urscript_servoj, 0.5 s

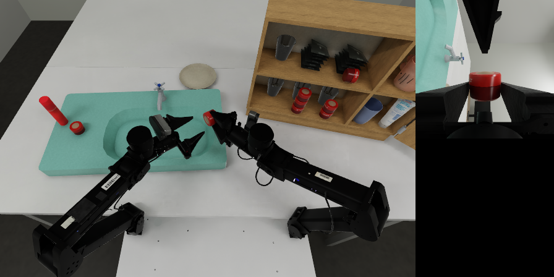R joints 48 71 49 20 1 90, 273 18 238, 66 75 0, 1 0 100, 47. L joints -27 50 37 12 27 0, 242 73 237, 55 -83 0, 83 55 0, 68. Camera -193 29 837, 54 1 -84, 1 -100 0
servoj([0.8452, 1.2416, 0.8625, 0.3574, 0.0230, 1.5699]) # right
rq_move(119) # right
servoj([-0.4798, 0.8749, 0.6469, 0.2125, 0.4756, -0.0041]) # left
rq_move(58) # left

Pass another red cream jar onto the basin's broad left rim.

servoj([0.8480, 1.2403, 0.8625, 0.3614, 0.0257, 1.5699]) # right
rq_move(155) # right
servoj([-0.5222, 0.9572, 0.6832, 0.2624, 0.4375, -0.0049]) # left
rq_move(56) # left
